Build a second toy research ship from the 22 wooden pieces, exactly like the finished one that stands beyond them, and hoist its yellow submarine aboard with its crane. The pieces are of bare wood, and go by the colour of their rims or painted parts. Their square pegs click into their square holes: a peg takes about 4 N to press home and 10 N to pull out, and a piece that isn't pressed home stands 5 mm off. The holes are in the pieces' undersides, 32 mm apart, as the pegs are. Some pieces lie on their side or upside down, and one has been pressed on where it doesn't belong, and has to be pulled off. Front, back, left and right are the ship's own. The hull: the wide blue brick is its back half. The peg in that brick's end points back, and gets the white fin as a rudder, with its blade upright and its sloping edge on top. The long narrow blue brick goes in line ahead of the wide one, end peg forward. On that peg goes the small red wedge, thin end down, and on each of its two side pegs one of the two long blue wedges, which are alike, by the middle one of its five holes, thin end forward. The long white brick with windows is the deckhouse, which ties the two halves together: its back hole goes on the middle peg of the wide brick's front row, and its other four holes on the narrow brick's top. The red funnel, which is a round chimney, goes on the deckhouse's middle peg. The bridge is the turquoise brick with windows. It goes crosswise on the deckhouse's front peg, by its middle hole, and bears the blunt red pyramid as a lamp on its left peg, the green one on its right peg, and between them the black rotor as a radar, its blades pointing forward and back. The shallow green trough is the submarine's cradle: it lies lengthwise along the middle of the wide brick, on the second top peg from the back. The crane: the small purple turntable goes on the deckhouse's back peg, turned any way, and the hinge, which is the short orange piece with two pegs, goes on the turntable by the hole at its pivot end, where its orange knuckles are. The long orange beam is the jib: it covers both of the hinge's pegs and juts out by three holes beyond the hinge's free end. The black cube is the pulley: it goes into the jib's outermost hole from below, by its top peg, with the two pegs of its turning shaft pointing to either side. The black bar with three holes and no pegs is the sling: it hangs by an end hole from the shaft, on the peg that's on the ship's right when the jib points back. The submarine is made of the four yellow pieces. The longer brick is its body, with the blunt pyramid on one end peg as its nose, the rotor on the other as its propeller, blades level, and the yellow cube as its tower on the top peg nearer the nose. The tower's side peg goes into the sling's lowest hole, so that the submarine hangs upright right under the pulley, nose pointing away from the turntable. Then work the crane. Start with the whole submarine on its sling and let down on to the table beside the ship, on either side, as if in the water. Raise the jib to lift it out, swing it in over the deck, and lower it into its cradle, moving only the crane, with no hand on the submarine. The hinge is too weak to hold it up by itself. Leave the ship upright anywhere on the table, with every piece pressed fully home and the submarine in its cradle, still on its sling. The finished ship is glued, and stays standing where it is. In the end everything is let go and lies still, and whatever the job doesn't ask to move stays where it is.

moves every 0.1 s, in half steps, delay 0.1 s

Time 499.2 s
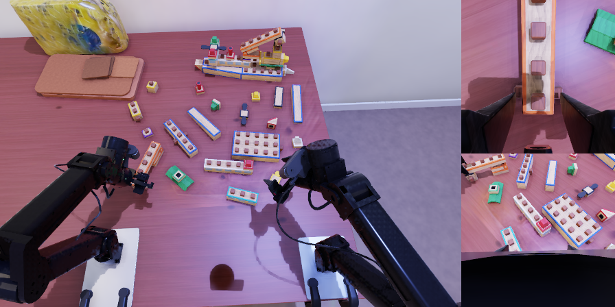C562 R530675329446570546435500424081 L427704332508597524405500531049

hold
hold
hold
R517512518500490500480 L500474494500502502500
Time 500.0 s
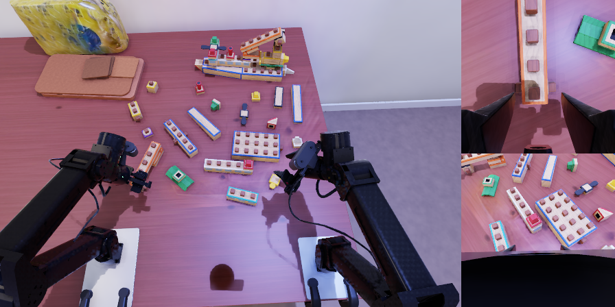C562 R538680339441571539444499417062 L428697331507597525408497539049

R538528544502468501500 L518488506501526512500
R538530544502468501500 L527492508503526514500
R537530542502468501500 L529494509503526514500
R537530540502468501500 L530494513503524512539
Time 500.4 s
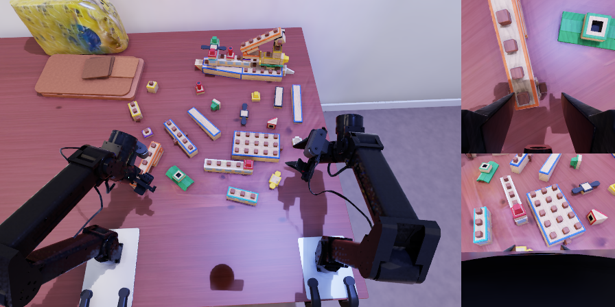C562 R546686349436571528460499409062 L433696331505597524417491555049

R539530540500470502500 L531494517505524511539
R539530540500470502500 L531496515505524511524
R538532538500470502500 L531494515505526513505
R536532538499470502500 L531494515505526513500
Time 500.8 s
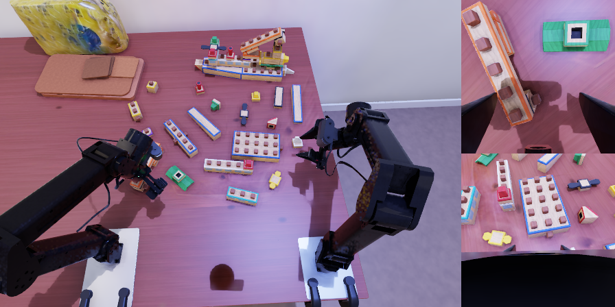C562 R555691359432571518477502403062 L439696333502597525428484568087

R536532536496472501500 L531494517505526511500
R538532536496472501500 L531496517503526512500
R541536533494470501500 L533496514503526514500
R541536531492472502500 L532496513505526513500
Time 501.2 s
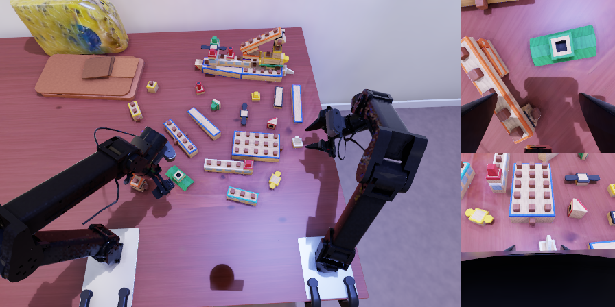C562 R563697370430571507494503400062 L445695335500597526442479579087

R518540516492476500500 L537494515505530513500
R495544505492478500500 L544494520506534515500
R489530497492486502500 L549494521506538517500
R491516490492494502500 L548496519504540517500
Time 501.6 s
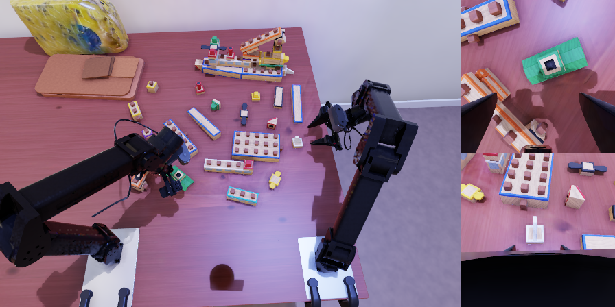C562 R565704375430572497507503400062 L454695338498596529463472589087

R497504486492498502500 L548496519504540517500
R497504488492500502500 L548496519504540517500
R497506488492500502500 L548494519505540519500
R497506488492500502500 L548496519505540519500
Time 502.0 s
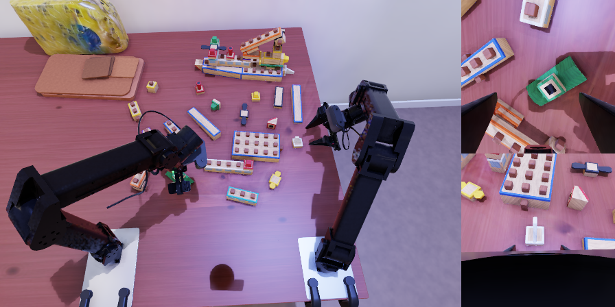C562 R565703374430571497507503400062 L463694342496595532491468594087

R499506490494500501500 L546496517505540519500
R500504494 L545498515505540519500
R499502496 L545496515504540517500
L547498515502540518500
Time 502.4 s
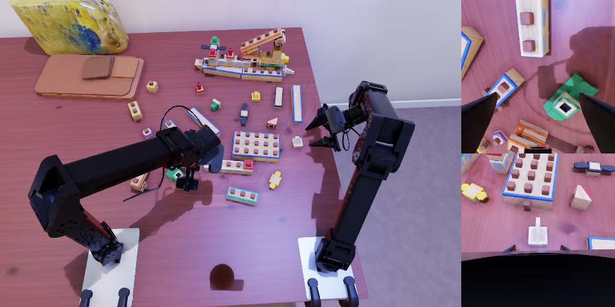C562 R565704373430571495507500400062 L473694345495593536519465592087

L548498517503540520500
L547500515503540520500
L545500515505540519500
L545498515505540519500
